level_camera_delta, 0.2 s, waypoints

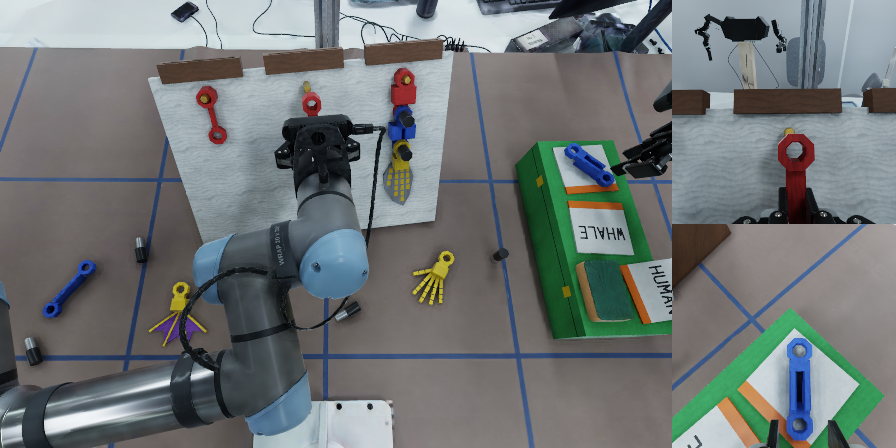R 566 616 357, -17 97 15, 68 0 73, 45. L -29 533 364, -11 45 88, 99 0 13, 17. Camera 797, 1 94 35, 100 -2 0

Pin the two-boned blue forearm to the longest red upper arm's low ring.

R483526516500500500499 L494492514501499501484
